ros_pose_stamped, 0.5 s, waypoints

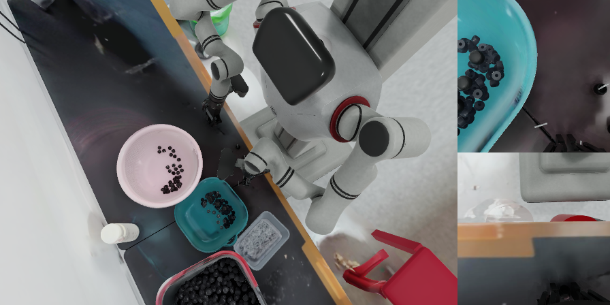R 207 -157 16, 20 0 -98, -1 100 0, 22. L 201 97 11, 3 -4 -100, -68 -73 1, 7. Camera 346 219 1046, -13 -22 -97, -86 50 0
right_pose: {position: {x: 0.2071, y: -0.1570, z: 0.0156}, orientation: {x: -0.006, y: 0.995, z: 0.001, w: 0.102}}
right_gripper: {position: 0.0220}
left_pose: {position: {x: 0.2008, y: 0.0971, z: 0.0110}, orientation: {x: 0.931, y: -0.365, z: 0.021, w: 0.011}}
left_gripper: {position: 0.0074}

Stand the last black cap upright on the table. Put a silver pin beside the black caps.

right_pose: {position: {x: 0.2076, y: -0.1568, z: 0.0135}, orientation: {x: -0.004, y: 0.994, z: 0.002, w: 0.105}}
right_gripper: {position: 0.0081}
left_pose: {position: {x: 0.2015, y: 0.0984, z: 0.0053}, orientation: {x: 0.931, y: -0.365, z: 0.021, w: 0.010}}
left_gripper: {position: 0.0000}
